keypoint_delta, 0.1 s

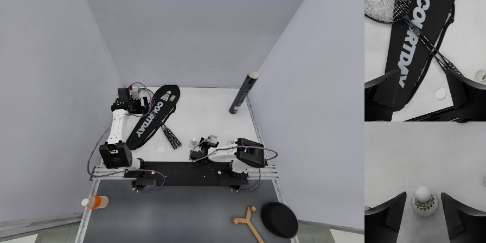R 196 903 375, 26 24 93, 96 0 -27, 63. L -250 756 531, 25 72 64, 97 -23 -12, 86. Camera 965, 1 86 51, 100 -2 0

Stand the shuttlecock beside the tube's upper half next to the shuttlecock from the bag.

R498504498497497501498492503 L500500500504499499495501501
